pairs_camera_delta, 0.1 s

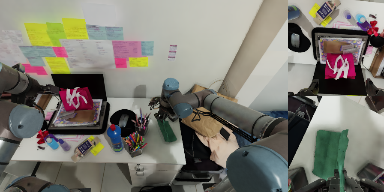R 117 150 949, -5 67 74, -91 28 -31, 9. L -436 -9 681, -5 20 98, -100 5 -6, 88. Camera 947, 2 -66 -75

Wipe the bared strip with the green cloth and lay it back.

R: position x=-43 y=-85 z=+64 rotation rx=-0.3 ry=+2.8 rz=+4.7 grip=-9
